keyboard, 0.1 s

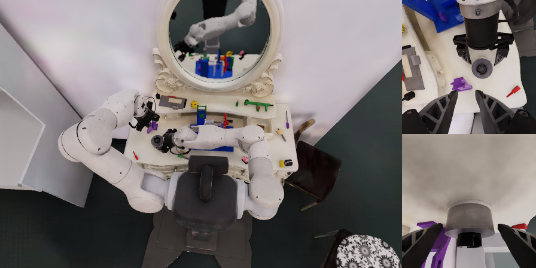R -222 1198 588, -66 71 25, -35 0 -94, 82. L -245 1011 601, 11 98 19, -33 21 -92, 26. Camera 1242, 1 88 47, 100 -1 0

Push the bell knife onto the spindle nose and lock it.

R> a1 f2
